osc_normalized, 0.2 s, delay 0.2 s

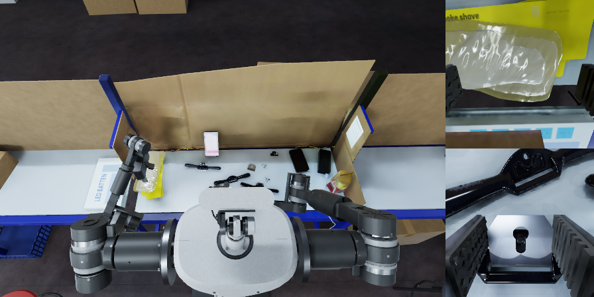R 416 8 27, 65 -17 -74, -23 -97 1, 43. L 474 426 114, -2 1 -100, -100 1 2, 80. Camera -171 21 1281, 56 1 -83, -1 -100 -2

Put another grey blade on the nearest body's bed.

[0.000, 0.000, 0.000, 0.000, 0.000, 0.000, -0.36, 0.000, 0.000, 0.000, 0.000, 0.000, 0.000, -1.00]
